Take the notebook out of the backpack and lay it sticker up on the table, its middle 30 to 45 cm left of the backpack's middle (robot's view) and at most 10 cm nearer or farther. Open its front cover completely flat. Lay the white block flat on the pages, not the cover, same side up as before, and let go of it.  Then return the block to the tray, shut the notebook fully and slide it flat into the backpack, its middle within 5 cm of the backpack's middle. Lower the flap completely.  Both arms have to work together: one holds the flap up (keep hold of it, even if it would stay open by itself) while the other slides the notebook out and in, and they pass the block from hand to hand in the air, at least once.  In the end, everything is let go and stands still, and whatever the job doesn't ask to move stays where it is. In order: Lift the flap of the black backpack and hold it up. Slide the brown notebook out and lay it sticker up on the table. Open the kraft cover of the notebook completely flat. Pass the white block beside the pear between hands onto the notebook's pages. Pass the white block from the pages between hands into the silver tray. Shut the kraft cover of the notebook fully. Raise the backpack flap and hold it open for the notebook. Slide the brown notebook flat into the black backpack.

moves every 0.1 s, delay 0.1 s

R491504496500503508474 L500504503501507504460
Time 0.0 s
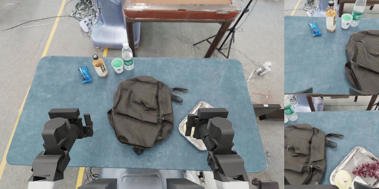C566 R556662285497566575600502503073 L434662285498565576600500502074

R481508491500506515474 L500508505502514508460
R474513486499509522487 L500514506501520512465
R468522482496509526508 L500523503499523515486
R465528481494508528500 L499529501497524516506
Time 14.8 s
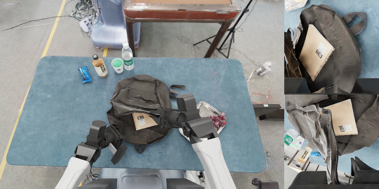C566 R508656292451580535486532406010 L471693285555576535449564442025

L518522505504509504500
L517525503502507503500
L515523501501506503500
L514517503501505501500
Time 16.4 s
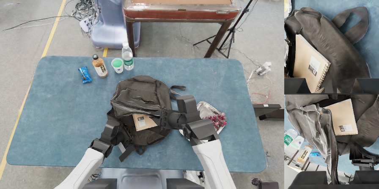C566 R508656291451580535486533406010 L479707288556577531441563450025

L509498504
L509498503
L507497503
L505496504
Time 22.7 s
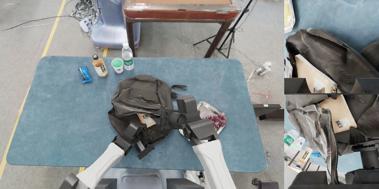C566 R509656292452580536486534407010 L501711291554579530437561452025

R498499499 L515486495501498496500
R498499499 L516484494501498495500
R498499499 L517483493501499495500
R498499499 L517483493500500494500
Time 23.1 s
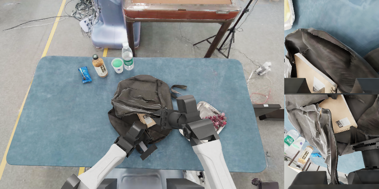C566 R509656292452580536486534407010 L501710290550580534439560448025

R498499499 L517483493500502494500
R498499499 L517483493500504493500
R499499499 L516483494501504493500
R498499499 L516483494501505493500
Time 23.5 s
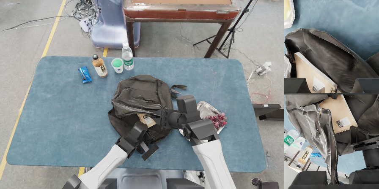C566 R509656292452580536486534407010 L502710290549580535440560447025

L516484494500505493500
L514484495501505494500
L510486498501503495500
L506488501502502497500
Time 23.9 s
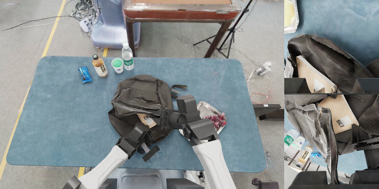C566 R508656291451580536486533407010 L505709288554578532441562448025

L503491503
L500493505
L499495506
L498496505
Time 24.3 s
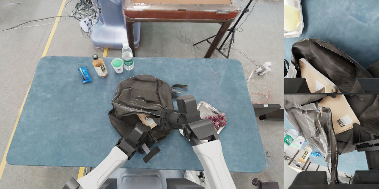C566 R508656291451580536486533407010 L506707287556577531441563449025

L498497505
L497498504
L497499504
L497500503
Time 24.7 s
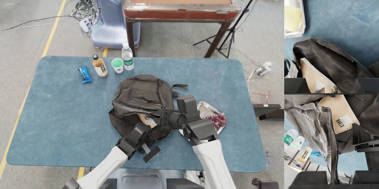C566 R508656291451580536486533407010 L506707288556577531442563449025

L497500503
L497500503
L497500502
L497500502
L498501502
L498501501
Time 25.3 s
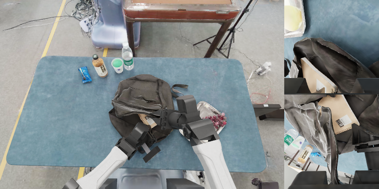C566 R508656291451580536486533407010 L506706288556577532441564450025

L498501501
L498501501
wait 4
L500503499499500500495
L500505499498500500495
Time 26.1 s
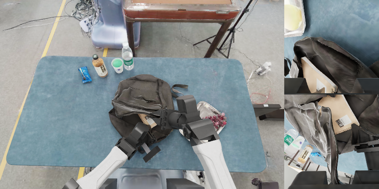C566 R508655291451580536486533407010 L506706288555577533441564450023

L500505499498500500491
L500505498498500500491
L500505498498500500495
L500505498498500500492
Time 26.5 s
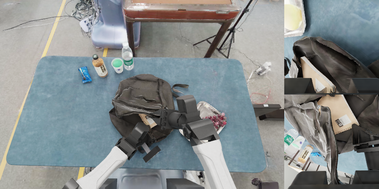C566 R508655291451580536486533407010 L506706288555577533441564451016

L500506498498500500495
L500506498498500500495
L499506498498499500505
L499506498
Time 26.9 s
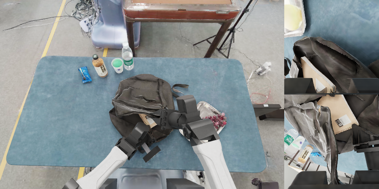C566 R508655291451580536486533407010 L506706289555576533441564451015

L499505498
L499506498
L499505498
L499506498
L499506498
L499503498500499498490
L498501499502499495490
L497500497504500491490
L494500494504500490490
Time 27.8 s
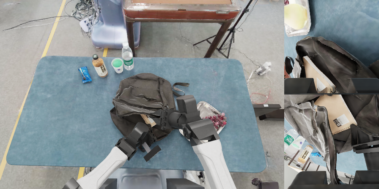C566 R509655292452580536486534407011 L508705290559572537444569453014

L494498492505500487490
L494496492506500485490
L495496492506500484490
L495495492506500483490
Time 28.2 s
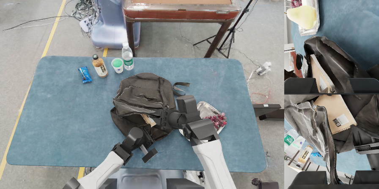C566 R509655292452580536486534407011 L508704290570555545458583463010

L497495492507501483490
L498498492506501484491
L498507492501502492492
L498516491497503499494
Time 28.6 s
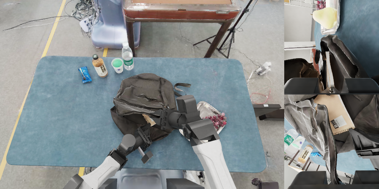C566 R508655291451580536486533407011 L508698291578533553478594474007

L498515491496503502494
L498515492496502502494
L498515492496502502494
L498515492496502502494
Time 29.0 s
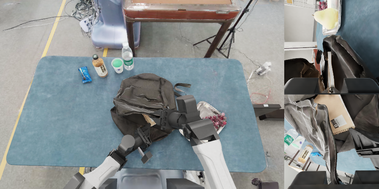C566 R508655291451579535486533407011 L508698291579533552478594474007

L498515492496502502494
L498513493496502502494
L499512494497502502494
L499510494497501502494
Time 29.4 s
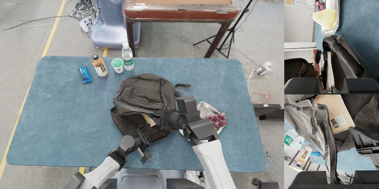C566 R508655291450579535485532406011 L508699290579533552477594474007

R502501501 L500509495497501501494
R502501501 L500507496
R502501501 L499506497
R502502501 L499506497
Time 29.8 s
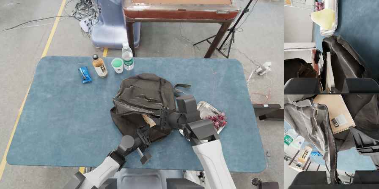C566 R508655291450579535485532406011 L507700290579534551477594473007

R502502501 L500505498
R502502501 L500504498
R502502501 L500503498
R502502501 L500502499
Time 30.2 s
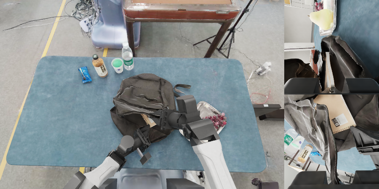C566 R508655291450579535485532406011 L507701290579535551476593473007

R502501501
R502502501
R502501501
R502501501
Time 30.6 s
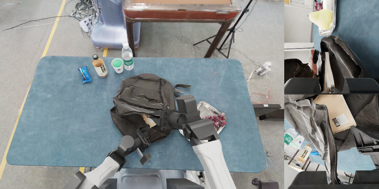C566 R508655291450579535486532406011 L507702289579535551477593472007

R502501501
R500501499 L503497503502503499514
R498501498 L505495506503505498509
R498501498 L505494506504505498508
R496501496 L503485512508503498500
R494501494 L501482517509501498500
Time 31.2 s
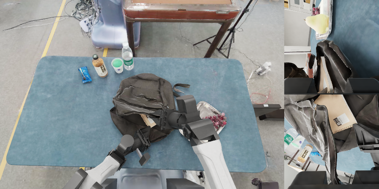C566 R508655291451579535486533407011 L508705288582537545476592468014

R493501492 L500482520510500499500
R492501491 L499482523511500499500
R492502490498502502490 L498483522511498500500
R491503488497502503490 L497483522511497501500
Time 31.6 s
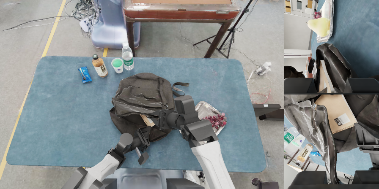C566 R507655291452579538488537408011 L509705288585535540477592468014

R493503489496502503490 L496483521512496501500
R493502490495502504490 L496483521512496501500
R494502491494503504490 L496483521512495502500
R494502491494503504490 L496483521512495502500
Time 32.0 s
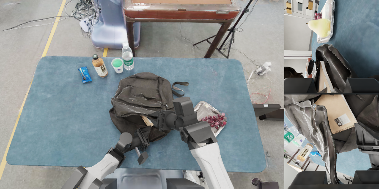C566 R506655290453579538489538408011 L509705288585534539478592468014

R494501491495503504490 L496483520511495502500
R495501491494503505490 L496485517510495501500
R496500492495502505490 L497487513508496500500
R497497494497502504490 L499489509505498500500
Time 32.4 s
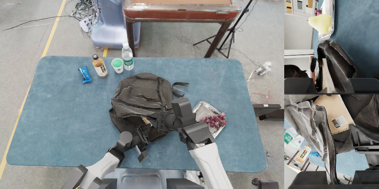C566 R505656289453580537487535407011 L508704292583534544476594474015

R498496495498501503490 L501489505503499499500
R498497496 L503490501
R498498497 L504492498
R499500498 L504493497500502498500
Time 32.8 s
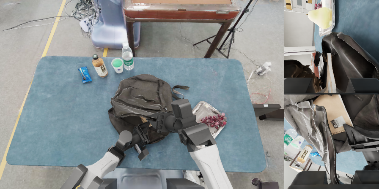C566 R505655289452580537484533407011 L507703294582533547476594476015

L504493497500502498500
L504494497
L503495497
L502495498
L502495498
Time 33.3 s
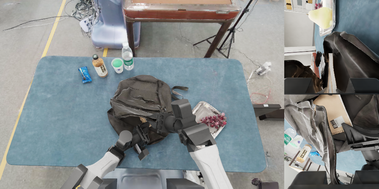C566 R505655288451580536484532407011 L507702294582533547476594476015

L502496498
L501497498
hold
hold
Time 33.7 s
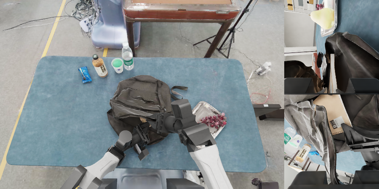C566 R504655288451580535485533407011 L507701294582532547477594476015

hold
hold
L498501499501500498484
L495501500502500496484
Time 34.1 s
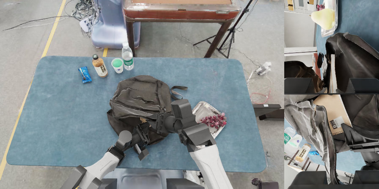C566 R504655288451580535486533407011 L508701294583531547477595477007

L491502499502501497494
R501500502 L486508499501500499494
R502501503 L484508501501499501494
R503501503 L486508501
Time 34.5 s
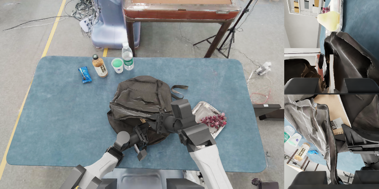C566 R504655287450579535487533406011 L507699293585526545482596477006

R503501503 L486508502502498502494
R503501503 L484507502502498502494
R503501503 L482507502502498501494
R503501503 L483506502502497501494
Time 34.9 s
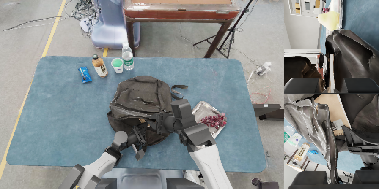C566 R504655287450579535487533406011 L505699293586525545483596478006

R502501503 L485506502502497502494
R502501503 L489506502502497502494
R502501502 L490506502502497502494
R502501502 L490506502502497503494
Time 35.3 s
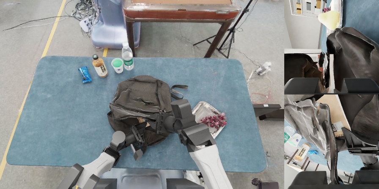C566 R504655287450579535486533406011 L503699293586525544484596478006

R502501502 L491506502502497503494
R502501502 L490506502502497503494
L491505502502497502494
L494504502501498502494
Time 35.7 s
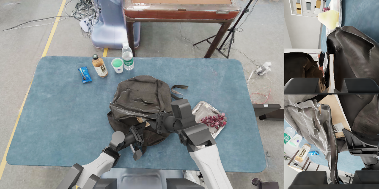C566 R504655288451580535485533407011 L502699293586525545484596479006

L498504500
L499504500
L499503500
L500503500
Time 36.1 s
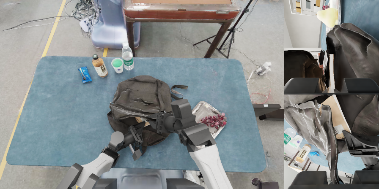C566 R505656288451580536485533407010 L501700293585525546483596479006

L500502500
L501502500
L501502499
hold
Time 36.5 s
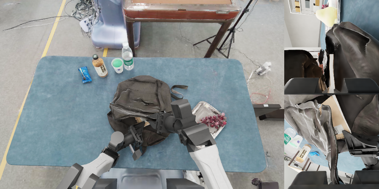C566 R505656288451580536485533407010 L501700294584525547482596480006

L501501499
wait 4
L498503493499499499494
L495505486
L492503477498496497494
L493498470497494494494
L494491463496492492494
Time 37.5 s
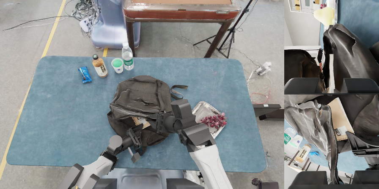C566 R505656288451580536485533407010 L498702289583525550483597480006

L494486460495490491494
L495488474496492493494
L492486476497491493494
L489484474497490494494
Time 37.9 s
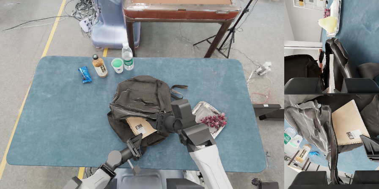C566 R505656288451580536486533407010 L497699277581522554489597477006

L491483472498492494494
L488479473499490495494
L482481473499487496494
L479481472500486496494
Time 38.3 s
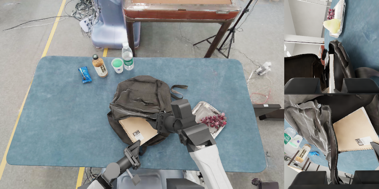C566 R505656288451580536486533407010 L494694265577521560493597475006

L471479484503480497494
L462482495503474499494
L455488509504471500494
L452492520505469501494
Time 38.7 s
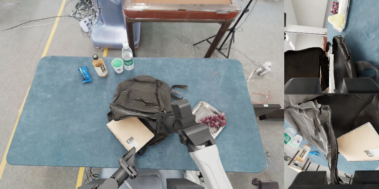C566 R505656288451580536486533407010 L486688261564518575498598479006

L451499523503473503494
L451502523502477504494
L452503522501481504494
L455503519500486504494
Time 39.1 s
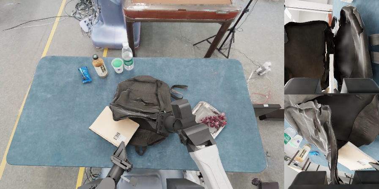C566 R505656288451580536486533407010 L471687268542516589500598482006

L457502518500490503494
L461501516500493502494
L477502510
L480505509498501502494
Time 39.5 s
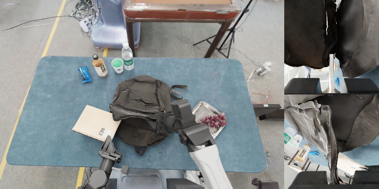C566 R504655288451580536486533407010 L455686275526517595500598482006

L477508510498502502494
L470508513498501502494
L482507509498503502494
L486514507496506503494
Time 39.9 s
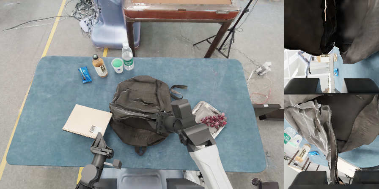C566 R504655288451580536486533407010 L443688278519519596499598481006

L484519507495508503494
L477524508494508504494
L487520504494509503494
L496521502495510502494
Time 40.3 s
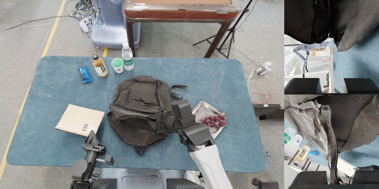C566 R504655288451580536486533407010 L434693281518525595496597476006

L500520503497510501494
L497522502496508501494
L497523500495507501494
L500515499497507501494
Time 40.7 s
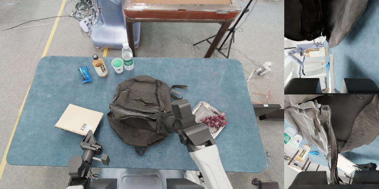C566 R504655288451580536486533407010 L429700282521530593493596471006

L503512499499506500494
L505510499500505500494
L506513498499504499494
L505515497498503499494
